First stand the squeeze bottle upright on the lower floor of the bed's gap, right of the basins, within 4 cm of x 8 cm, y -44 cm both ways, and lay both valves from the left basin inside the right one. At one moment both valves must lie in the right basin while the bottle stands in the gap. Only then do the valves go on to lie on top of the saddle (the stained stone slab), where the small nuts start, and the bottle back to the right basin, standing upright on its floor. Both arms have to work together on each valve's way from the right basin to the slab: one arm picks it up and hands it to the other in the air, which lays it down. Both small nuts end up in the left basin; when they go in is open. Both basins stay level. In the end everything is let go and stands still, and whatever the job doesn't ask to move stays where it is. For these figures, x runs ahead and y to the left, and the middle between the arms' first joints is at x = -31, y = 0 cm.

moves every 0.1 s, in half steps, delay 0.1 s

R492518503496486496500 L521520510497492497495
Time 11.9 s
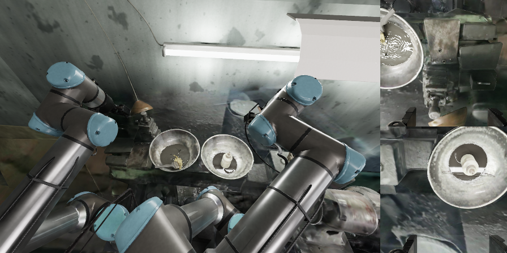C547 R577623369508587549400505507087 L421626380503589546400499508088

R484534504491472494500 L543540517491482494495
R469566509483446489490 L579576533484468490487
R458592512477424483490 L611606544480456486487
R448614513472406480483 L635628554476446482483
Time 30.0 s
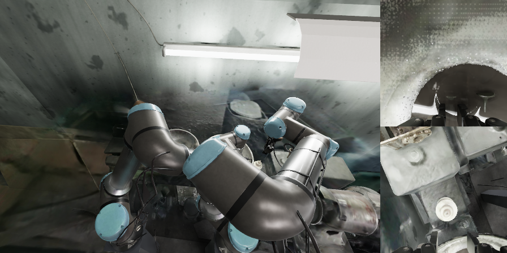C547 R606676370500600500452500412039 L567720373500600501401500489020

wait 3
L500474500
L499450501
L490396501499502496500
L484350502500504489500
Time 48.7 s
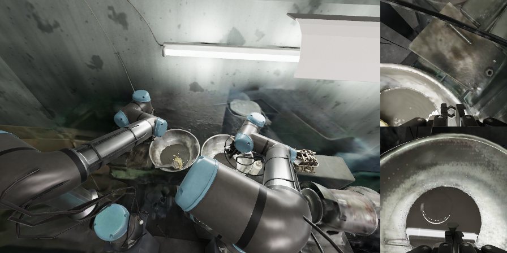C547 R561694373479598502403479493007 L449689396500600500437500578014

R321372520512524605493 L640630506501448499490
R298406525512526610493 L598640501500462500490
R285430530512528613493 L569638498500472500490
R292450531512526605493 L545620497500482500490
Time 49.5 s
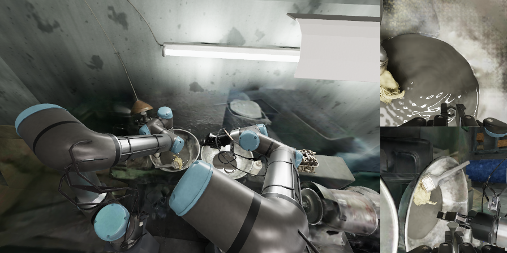C547 R516674378416551520448414502007 L471715397500600500417500556014

R445492507502508527493 L504534499500500500514
R470496504500504514493 L503520500500500500514
R484498502500502508493 L503510500500500500514
R492500500 L501504501500500500505
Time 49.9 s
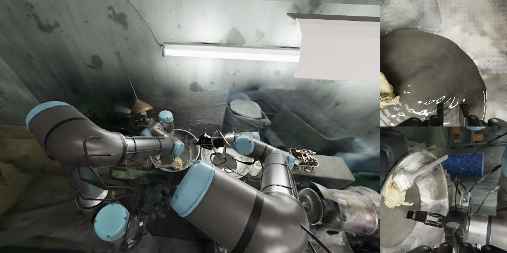C547 R508672379411538524461408503007 L471720396500600500417500556025

hold
hold
hold
hold
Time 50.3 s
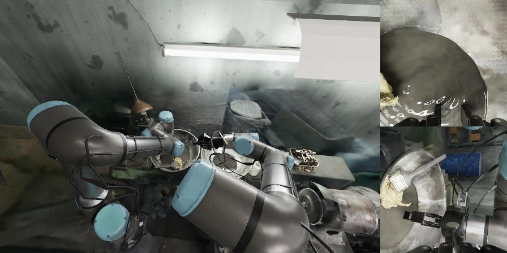C547 R507672380410537524463407503007 L471720396500600500417500556028

hold
L501476501
L501454501
L501406499497494489500
L501364499494486480500
L506328497490478468500
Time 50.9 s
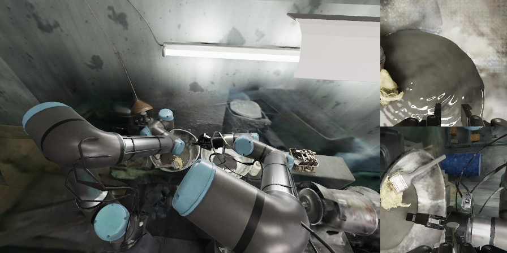C547 R507672379410537524463407503007 L471715397501600499417501555028

L507302496486470458500
L528294488483464449500
L548290480480458441500
L585308465475452431500
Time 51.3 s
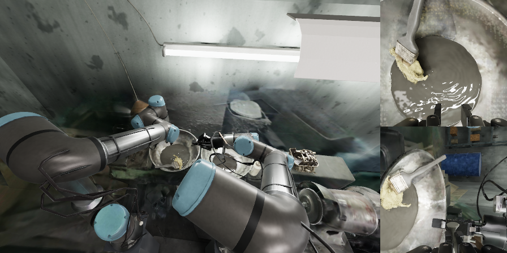C547 R507673379410537524463407503007 L473694396517598495412517545028

L616326454474446424500
L628356450475448425500
L634380450477450429500
L614410453480460444500
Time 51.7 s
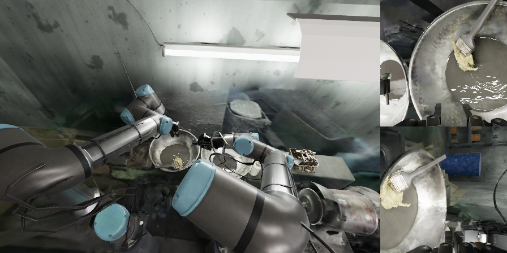C547 R507672379410537524463407503007 L485673392546588493415547523028

L596430460484468453500
L565454471488480469500
L539472480491488480500
L521486487496494490500
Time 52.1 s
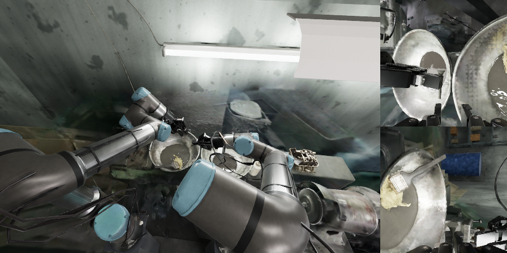C547 R507672379410537524463407503006 L498664387564577495424564507028

L510494493497498494500
L504498496
hold
hold
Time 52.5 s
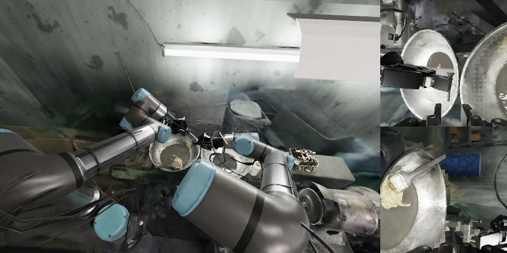C547 R507672379410537524463407503006 L500662386567574495426567505028

hold
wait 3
L511512500506504500500
L527524498508508500500
L541538498511510500500
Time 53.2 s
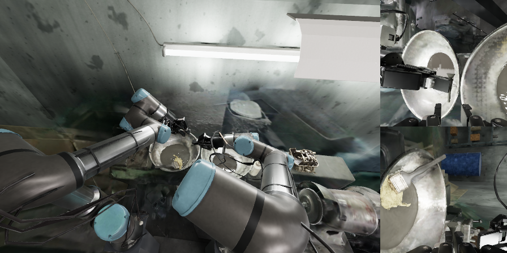C547 R507672379410537524463407503006 L500663386567574495426567506028

L554550497511510500500
L554552497508508500500
L551552497506506500500
L540542497
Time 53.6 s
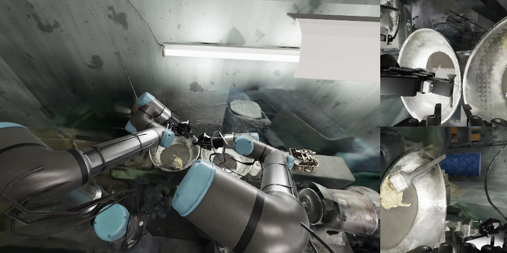C547 R507672379410537524463407503006 L505668386567574496427567512028

L531534497
L521522498
L513514498
L508508500500500500472
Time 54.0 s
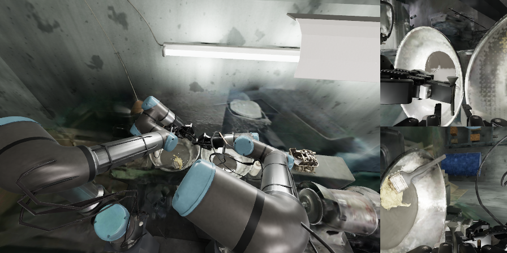C547 R507672379410537524463407503006 L509672386567574496427567513028

L504504499500500500472
L503502500500500500472
hold
L503500500499500501489
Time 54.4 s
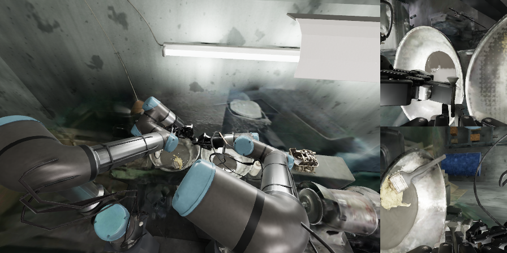C547 R507672379410537524463407503006 L510673386567574496427567513005

hold
hold
hold
hold
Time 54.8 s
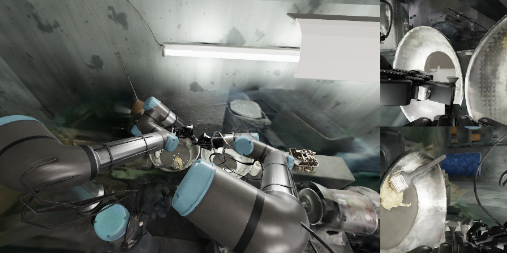C547 R507672379410537524463407503006 L510673385567574495426567513005

hold
R500500500500500500518
R500498500500500500518
R500498500500500500517
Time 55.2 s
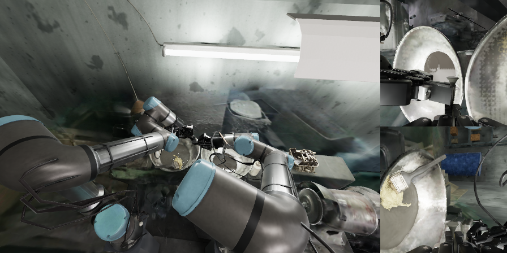C547 R507672379410537524463407503006 L510673385567575495426566513005

R500498500500500500518
R523490494499500496513 L472500503500498503496
R545482488500498492500 L442502507500498508496
R596472480497498483500 L391504514500498517496
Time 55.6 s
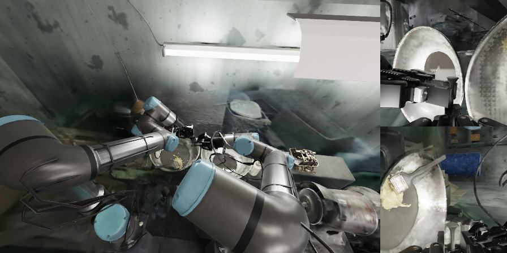C547 R508672379410537524463407503024 L509673385566575495426566512005

R638466471497496477500 L350508518500496525496
R653474471501474453500 L321508522500496531496
R653484471505454432500 L302508524500496534496
R651500475508434412500 L291508524502496535496
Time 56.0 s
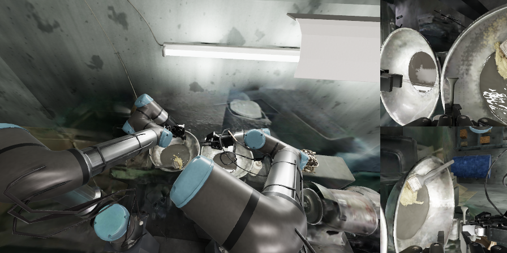C547 R521669376414547520453412503023 L494674388559580496420559511005

R654512481508422401500 L285508521500496537496
R663520486509416394500 L282508521500496537496
R670522490509414391500 L281508523500496537496
R682522492515410397500 L281518523500496542496
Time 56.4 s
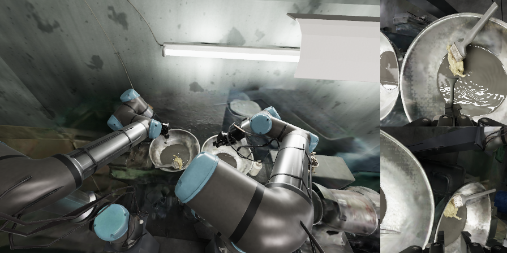C547 R539671373435576499425436481023 L469676391546589497412546510005

R689520493519404404500 L282528521500494545496
R705518494528394423514 L298560520499496541496
R718514493534384443514 L315590517499496535496
R725514491534378457524 L356618512499496527496
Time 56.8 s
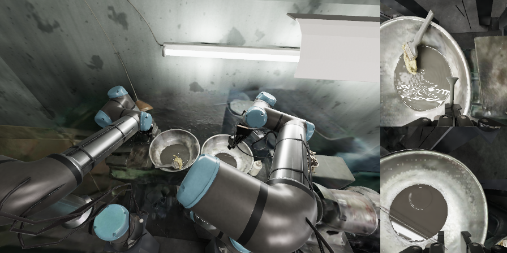C547 R562674372473596488421471446023 L443679394530595498405531508005

R729514487534372469524 L394640508500498523496
R711530486531376474523 L429636503500498517496
R692544487528382477517 L453626502500498514496
R655576488521406484512 L470610499500498508496
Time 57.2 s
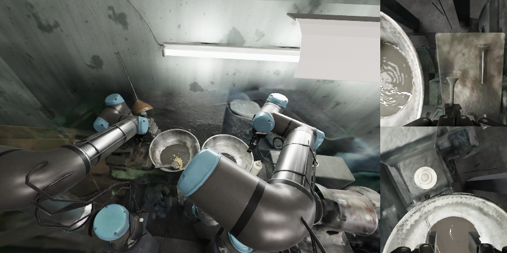C547 R588676371493600494456491411045 L429694395521598499402521507004

R623602489514430489507 L482596499
R583604492507454493500 L487582499
R554598494504470496500 L493570499
R531570497501482499500 L494550500499500501518
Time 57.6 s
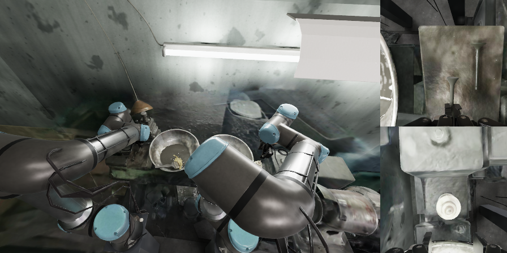C547 R604686370500600500487500401054 L427707395518598499402518506004

R517544497501490499500 L496532499500500500518
R508524500 L496518499500500500518
R504512499 L497510497500500500518
R503506500 L499504499
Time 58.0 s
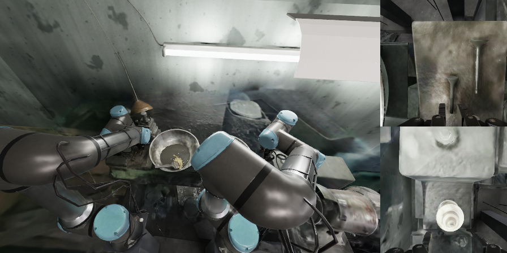C547 R607693369500600500493500400054 L426711395518598499402518506020

R500504500
hold
hold
hold
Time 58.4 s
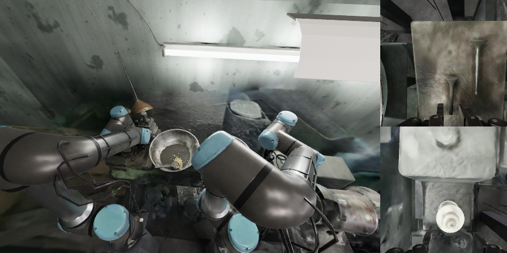C547 R607693369501600501493501400054 L426712395518598499402518506022

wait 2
L500474500
L499450501
L494424511523506505500
L490406524545510511500
L486414531565514517506
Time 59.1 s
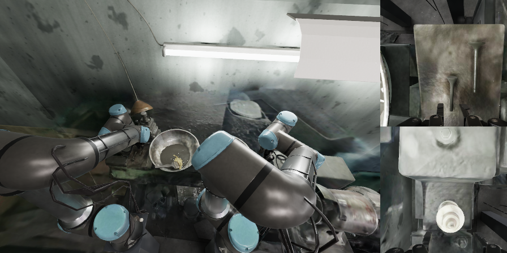C547 R607693369501600501493501400054 L426707395517598501402517507022

L485426535579516519506
L486446534575516518508
L487460530567514515508
L492472520545510511500
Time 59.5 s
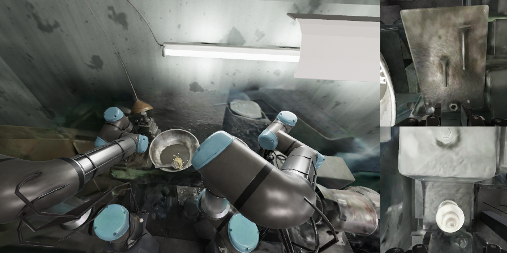C547 R607693369500600500493500400054 L424698399511595528402507517028

L496482513528506505500
L499490507516502504500
L500494503507502501500
hold
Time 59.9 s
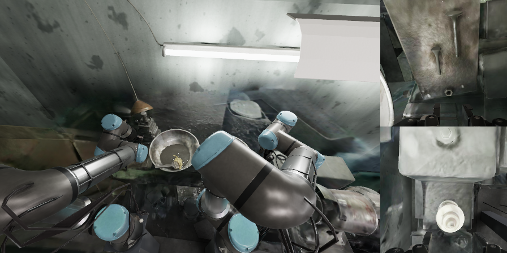C547 R607693369500600501493501400054 L423696401509591542402500520030

hold
hold
hold
hold
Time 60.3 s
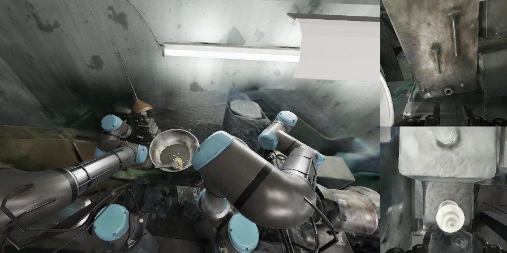C547 R607693370501600501493501400054 L423696401509590542402500521030

hold
R506524500 L503524508497502500500
R510546499 L506546517496504501500
R513572498 L509570528493506501500
R511590497499500501500 L509584534493506501500
R508588497 L509582534496504501500
R506582497 L507576532
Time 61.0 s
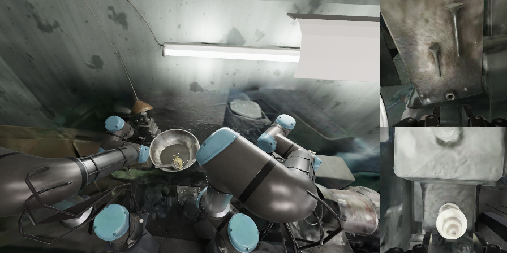C547 R608701370501600501493501400054 L424704405509591540403500524030

R503564497 L506558525
R501548499 L503544520
R500532497 L502528513
R500520497 L501516507
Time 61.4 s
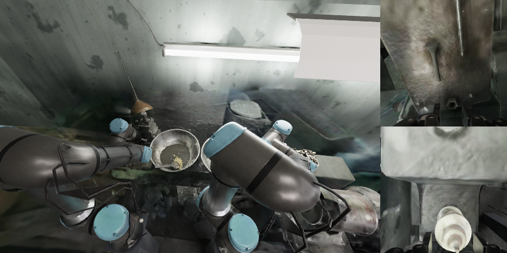C547 R609708370500600501493501400054 L425710407509591540403500524030

R500512497 L500510506
R500508497 L500504503
R499504499499500501460 L499502501500500500470
R499502499499500501460 L499500501500500500470
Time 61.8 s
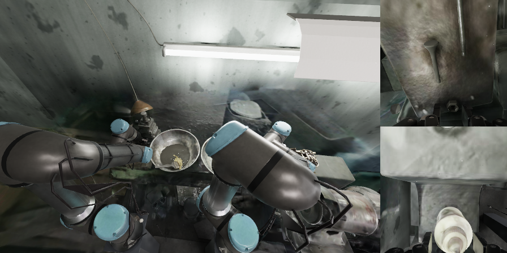C547 R609709370500600500493500400054 L425712408509591540403500524030

R499500499499500501460 L499500501500500500470
L499500501500500500471
R500498500500500500460 L500500500500500500485
R501496501500500500468 L500500500500500500485
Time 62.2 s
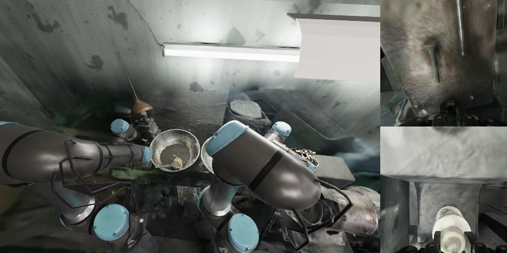C547 R609710369500600500493500400032 L425712408509591540403500524016

R501498501500500500468 L500500500500500500485
R501498501500500500468
hold
hold
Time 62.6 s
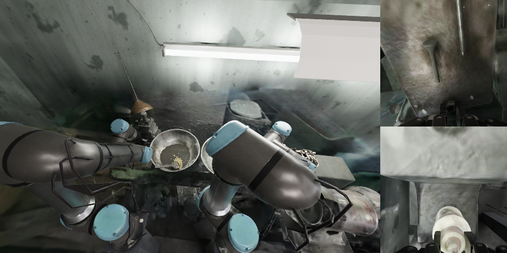C547 R609710369500600500493500400032 L425712408509591540403500524016

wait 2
R504476496 L499476490
R508452491 L496454479
R513408490 L494408460
R515372487 L493368442
R513346490 L532354436490500501490
R510330493 L572352433483500503490
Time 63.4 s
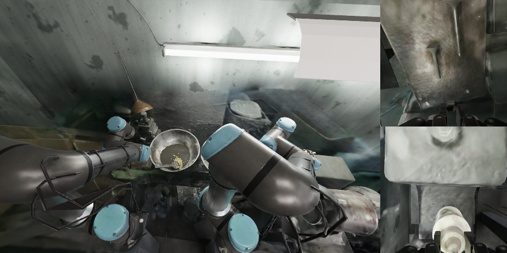C547 R610701368499600500493500400032 L424703404509591539403500524016

R507320496 L624388445472500506490
R506316497 L665424461466500509490
R490318499 L692458473459500510490
R476322499 L709484482456500513490
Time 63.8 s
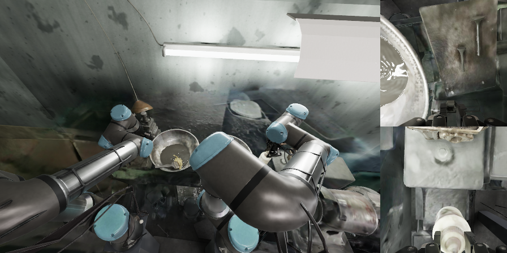C547 R611677368499600500493500400032 L440688398508596528403501524016

R424362503 L708526486456500513490
R374402508 L702562489458500512490
R333446513 L665604489465500510490
R308478516 L633636491470500507490
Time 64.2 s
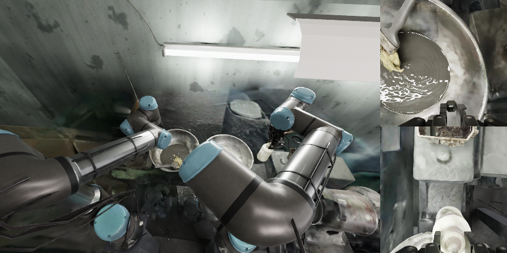C547 R604662369499600500493500400032 L462690397503599512403500524016

R306516514 L592642492477500506490
R313548513 L565636494484500504490
R335582511 L541618495489500503490
R354608511 L525606494493500501490
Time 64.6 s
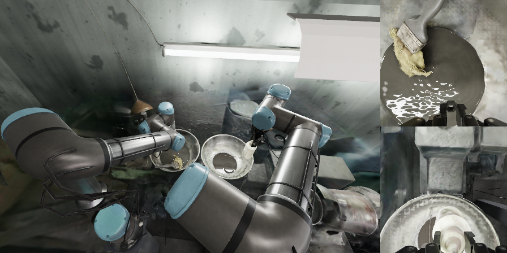C547 R582663371500600500493500400032 L475706396501600502403500524016

R378620509 L516590496
R397626508 L508578497
R421620503 L504556496499500501514
R439614502 L501536496500500500513
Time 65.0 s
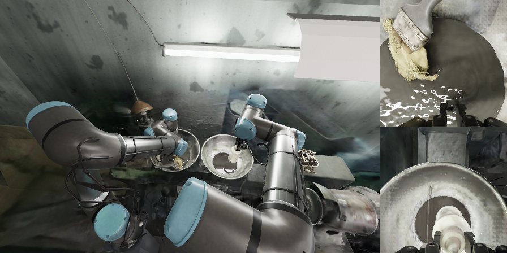C547 R566676372500600500493500400032 L477717396500600500403500524016

R460602500 L500520497500500500513
R475592500 L500510497500500500513
R486572500 L499506499
R492556500
